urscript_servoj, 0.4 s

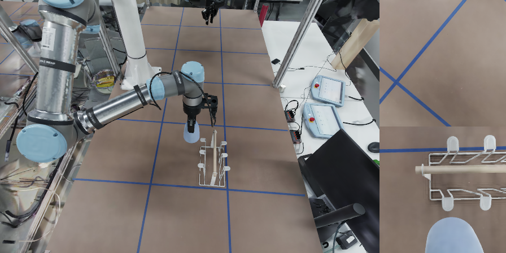R joints 75 -100 127 -101 132 21, 398 -613 279, 0 0 -100, -2 -100 0, 59. L joints -55 -116 -120 -66 -125 5, 474 314 287, 0 0 -100, -77 -63 0, 37. Camera 415 -1135 1006, -3 58 -81, 100 6 1
servoj([1.3003, -1.7396, 2.2095, -1.7697, 2.3025, 0.3658]) # right
rq_move(83) # right
servoj([-0.9522, -2.0329, -2.0915, -1.1502, -2.1883, 0.0845]) # left
rq_move(147) # left

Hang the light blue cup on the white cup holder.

servoj([1.3143, -1.6355, 2.1126, -1.7878, 2.3074, 0.3483]) # right
rq_move(198) # right
rq_move(145) # left
